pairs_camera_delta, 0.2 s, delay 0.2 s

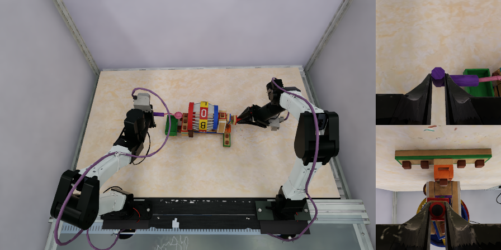R 232 -20 999, -52 39 76, -8 86 -50, 17. L -162 -57 969, 10 -69 72, 99 6 -8, 16. Camera 959, -4 -50 -87

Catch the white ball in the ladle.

R: position x=+2 y=+32 z=-17 rotation rx=-1.3 ry=+3.3 rz=-2.0 grip=-13 | L: position x=+0 y=+0 z=+0 rotation rx=+0.1 ry=+0.0 rz=-0.1 grip=-15
